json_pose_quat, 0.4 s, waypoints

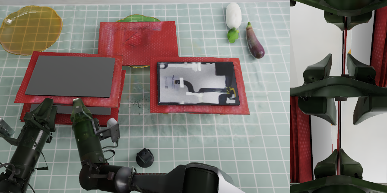R 299 202 156, 93 34 -13, 15 -3 99, 3. L 284 275 172, 97 -20 -10, -9 2 -100, 30. Camera -8 1 813, 45 2 -89, 1 -100 -2
{"right": {"position": [0.299, 0.202, 0.156], "rotation": [0.355, 0.453, 0.601, 0.554], "gripper": 0.003}, "left": {"position": [0.284, 0.275, 0.172], "rotation": [0.423, -0.467, 0.574, -0.523], "gripper": 0.030}}

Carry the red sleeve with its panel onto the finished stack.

{"right": {"position": [0.299, 0.200, 0.159], "rotation": [0.370, 0.445, 0.599, 0.553], "gripper": 0.000}, "left": {"position": [0.276, 0.278, 0.165], "rotation": [0.422, -0.491, 0.566, -0.510], "gripper": 0.031}}
